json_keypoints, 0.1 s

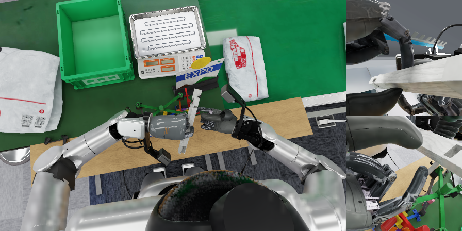R 303 -96 326, -19 92 36, 52 40 -75, 25, tips 66 139 105, 67 143 131, 26 100 80, 23 99 84, 8 124 87. L 266 -56 315, 29 -81 -51, 49 59 -64, 13, tips 37 -137 103, 22 -132 143, -11 -109 87, -17 -111 85, -26 -133 88. Camera 155 10 1008, 22 -3 -98, -13 -99 0
{"right": {"points": [326.2, -206.3, 283.1, 291.8, -105.5, 342.7, 315.1, -87.5, 308.8], "thumb": [66.2, 138.5, 104.6], "index": [67.1, 143.5, 131.4], "middle": [26.1, 100.4, 80.5], "ring": [22.5, 98.8, 84.0], "little": [8.4, 124.1, 87.4]}, "left": {"points": [230.5, 40.5, 376.9, 273.8, -46.7, 304.7, 257.3, -66.3, 326.2], "thumb": [37.1, -137.1, 102.8], "index": [21.8, -132.5, 143.3], "middle": [-11.1, -108.8, 86.7], "ring": [-17.2, -111.3, 84.9], "little": [-26.2, -132.7, 88.1]}}

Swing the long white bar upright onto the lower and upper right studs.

{"right": {"points": [326.2, -206.3, 283.3, 292.1, -105.2, 342.4, 314.8, -87.7, 309.3], "index": [66.9, 142.8, 131.3], "ring": [22.5, 98.8, 83.9]}, "left": {"points": [232.0, 40.5, 377.8, 272.6, -50.6, 310.3, 262.6, -62.3, 323.1], "thumb": [37.2, -137.1, 102.9], "index": [21.8, -132.4, 143.3], "middle": [-11.1, -108.8, 86.6]}}
